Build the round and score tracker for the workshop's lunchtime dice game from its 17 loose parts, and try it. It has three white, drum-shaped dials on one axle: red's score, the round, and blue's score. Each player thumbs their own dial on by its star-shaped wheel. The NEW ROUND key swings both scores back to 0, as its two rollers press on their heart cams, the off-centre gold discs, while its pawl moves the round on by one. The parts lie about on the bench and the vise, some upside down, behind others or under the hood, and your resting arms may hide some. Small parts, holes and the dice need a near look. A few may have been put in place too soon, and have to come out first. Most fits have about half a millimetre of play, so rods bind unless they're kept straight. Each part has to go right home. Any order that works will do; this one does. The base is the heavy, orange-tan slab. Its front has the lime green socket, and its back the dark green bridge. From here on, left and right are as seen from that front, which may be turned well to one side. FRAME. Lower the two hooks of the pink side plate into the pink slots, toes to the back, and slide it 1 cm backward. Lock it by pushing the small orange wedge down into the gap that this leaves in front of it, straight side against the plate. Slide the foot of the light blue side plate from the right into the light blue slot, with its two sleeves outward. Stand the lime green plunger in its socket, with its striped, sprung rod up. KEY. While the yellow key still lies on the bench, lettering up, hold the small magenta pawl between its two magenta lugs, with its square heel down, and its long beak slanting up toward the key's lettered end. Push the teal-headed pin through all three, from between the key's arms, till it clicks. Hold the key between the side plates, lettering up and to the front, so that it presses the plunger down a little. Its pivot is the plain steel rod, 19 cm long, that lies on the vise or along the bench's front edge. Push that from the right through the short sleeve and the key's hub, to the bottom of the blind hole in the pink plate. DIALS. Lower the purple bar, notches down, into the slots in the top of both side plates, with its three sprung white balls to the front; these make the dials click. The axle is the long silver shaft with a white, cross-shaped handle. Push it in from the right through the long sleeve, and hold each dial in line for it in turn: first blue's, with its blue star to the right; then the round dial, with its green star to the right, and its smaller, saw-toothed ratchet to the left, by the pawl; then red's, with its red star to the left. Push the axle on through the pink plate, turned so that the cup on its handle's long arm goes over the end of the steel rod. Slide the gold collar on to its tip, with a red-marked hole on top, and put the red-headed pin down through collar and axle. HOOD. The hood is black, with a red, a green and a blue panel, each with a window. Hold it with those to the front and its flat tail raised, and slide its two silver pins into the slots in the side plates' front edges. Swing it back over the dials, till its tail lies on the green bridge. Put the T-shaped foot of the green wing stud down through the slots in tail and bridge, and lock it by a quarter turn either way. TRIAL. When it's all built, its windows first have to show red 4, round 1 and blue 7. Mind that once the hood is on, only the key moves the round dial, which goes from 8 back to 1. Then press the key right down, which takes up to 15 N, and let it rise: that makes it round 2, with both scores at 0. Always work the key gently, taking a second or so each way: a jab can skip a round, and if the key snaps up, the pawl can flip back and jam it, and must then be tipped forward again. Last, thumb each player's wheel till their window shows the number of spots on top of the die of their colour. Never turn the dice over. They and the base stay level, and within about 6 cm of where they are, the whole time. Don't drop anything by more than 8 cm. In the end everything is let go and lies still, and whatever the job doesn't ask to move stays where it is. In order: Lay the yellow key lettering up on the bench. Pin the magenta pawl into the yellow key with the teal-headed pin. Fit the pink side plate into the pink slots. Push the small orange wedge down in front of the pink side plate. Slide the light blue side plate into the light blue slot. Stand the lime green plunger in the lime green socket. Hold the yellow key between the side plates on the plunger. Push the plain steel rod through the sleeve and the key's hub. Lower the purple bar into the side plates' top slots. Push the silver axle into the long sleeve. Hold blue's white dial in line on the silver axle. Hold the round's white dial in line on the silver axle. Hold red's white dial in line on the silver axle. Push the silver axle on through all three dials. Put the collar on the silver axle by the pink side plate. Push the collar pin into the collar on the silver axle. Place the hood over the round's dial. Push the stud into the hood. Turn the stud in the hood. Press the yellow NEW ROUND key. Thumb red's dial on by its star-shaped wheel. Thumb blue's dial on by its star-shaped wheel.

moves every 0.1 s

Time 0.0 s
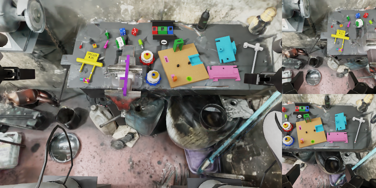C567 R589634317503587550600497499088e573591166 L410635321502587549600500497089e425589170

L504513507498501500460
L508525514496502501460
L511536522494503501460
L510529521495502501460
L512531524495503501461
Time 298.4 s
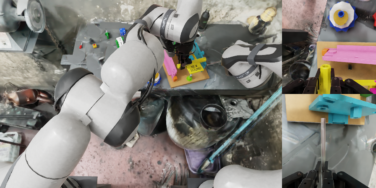C567 R607720386485586548477449583010e610588276 L548707369508598481474520594021e474615287

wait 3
L499501500
L499502500500501502490
L499504500
L499505500
L499505499
L499504499
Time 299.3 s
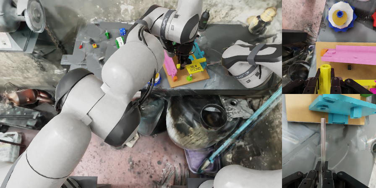C567 R607720386485586548477449583010e610588276 L548708370507598482474519595021e474616287

L499502499
hold
hold
L499502499
L499503499
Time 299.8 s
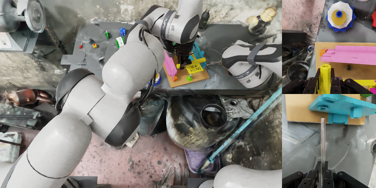C567 R607720386485586548477449583010e610588276 L548709370506598482474519595021e475617287

L499504498
L499504498
L499504498
L500504499
L500505499
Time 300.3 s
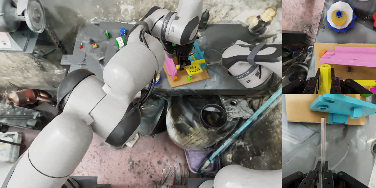C567 R607720386485586548477449583010e610588276 L548711370505598482474519595021e475618287

L500507499
L500508499
L500509500
L501510500
L502510501
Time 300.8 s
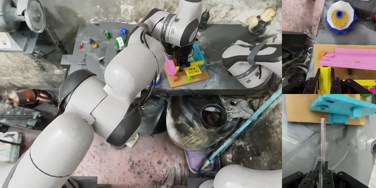C567 R607720386485586548476449583010e610588276 L547713369504598481474519595021e475619288

L502510501
L502511501
L502511502
L501512502
L501512502
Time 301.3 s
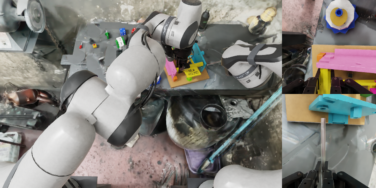C567 R607720386485586548477449583010e610588276 L547716369504598481474519595021e476621288

L501512501
L501512501
L501512501
L501512501
L501512501
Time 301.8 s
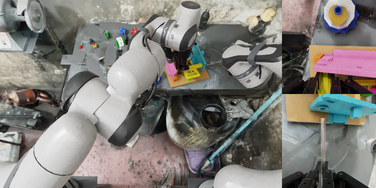C567 R607720386485586548477449583010e610588276 L547720369504598482474519595021e476622288

L501512501
L501512501
L501509501
L501507501
L501506501
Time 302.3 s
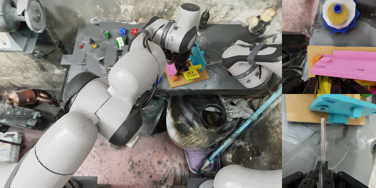C567 R607720386485586548477449583010e610588276 L547722369504598482474519595021e476623288

L501505501
L501505500
L501504500
L501503499
L500502498
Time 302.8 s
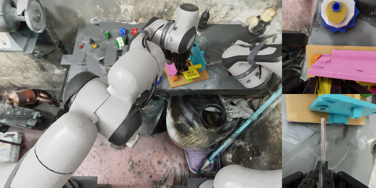C567 R607720386485586548477449583010e610588276 L547723370505598482474519595021e476624289

L500502498
L500502498
L500502497
L500502497
L500502496
L501502495
L500502495
L500502495
L500502495
L500502495
L500502495
L500502495
L500502495
L500502495
L500502494
L500502493
L500502493
L500502492
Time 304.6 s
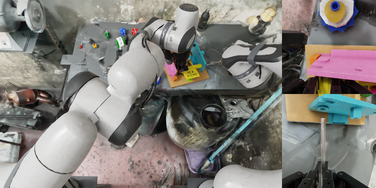C567 R607720386485586548477449583010e610588276 L548723370506598482474518595021e476623289

L500502492
L500502492
L500502492
L500502492
L500502492
L500502492
L500502491
L500502490
L500502490
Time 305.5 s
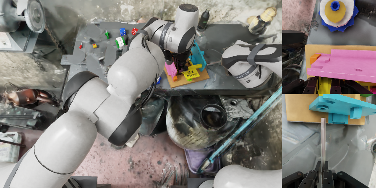C567 R607720386485586548477449583010e610588276 L548723370506598483474518595021e476623289

L500502490
L500502490
L500502490
L500502490
L500502490
L500502490
L500502490
R497500499 L500502490
R494500498 L500502490
R494500498 L500502490
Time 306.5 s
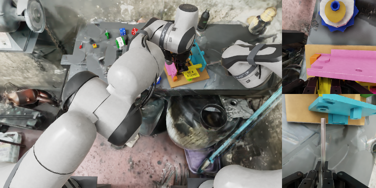C567 R607720386485586548476449583010e610588276 L548723370506598483474518595021e476623289

R494500498 L500502490
R495499497 L500502490
R496499497 L500502490
R497499496 L500502490
R498499496 L500502490
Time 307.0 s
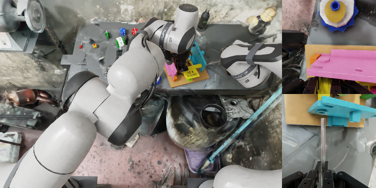C567 R605720387484586548476449583010e610588276 L548723370506598483474518595021e476623289

R499499496 L500502490
R499499496 L500502490
R499499496 L500502490
R498499496 L500502490
R499499497 L500502490
R499498498 L500502490
R499497499 L500502490
R499497499 L500502490
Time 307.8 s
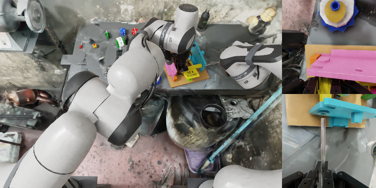C567 R605721386485586548476449583010e610588276 L548723370506598483474518595021e476623289

R500497499 L500502490
R500498499 L500502490
R501498499 L500502490
L500502490
L500502490
